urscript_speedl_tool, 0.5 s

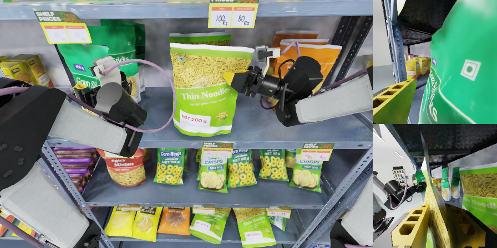R 116 223 517, -93 -20 29, 28 9 96, 25. L -256 232 494, -72 -22 65, 68 -5 73, 75. Camera 427, -1 62 79, 100 1 0

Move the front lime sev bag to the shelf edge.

speedl(in_tool([0.003, 0.000, 0.001, 0.00, 0.01, -0.01]), a=5) # right
rq_move(72) # right
speedl(in_tool([0.000, 0.000, 0.000, 0.00, 0.00, 0.00]), a=5) # left
rq_move(51) # left
